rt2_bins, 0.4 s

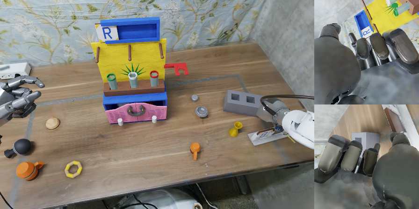R 415 -510 95, 3 -71 -70, -99 -10 6, 29, tips -53 -140 235, -52 -179 236, -22 -139 139, -2 -145 133, 13 -153 127. L 481 247 404, -7 -99 8, 97 -9 -21, 21, tips -51 154 216, -51 186 217, -21 150 135, -3 156 125, 14 163 110. Camera 108 26 793, 57 -12 -82, -20 -98 0

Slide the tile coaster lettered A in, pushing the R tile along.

0 121 129 126 129 123 125 168 128 128 128 128 128 128 128 128 128 128 128 128 128 128 128 102 143 127 119 135 127 191 128 128 128 128 128 128 128 128 128 128 128 128 128 128 128
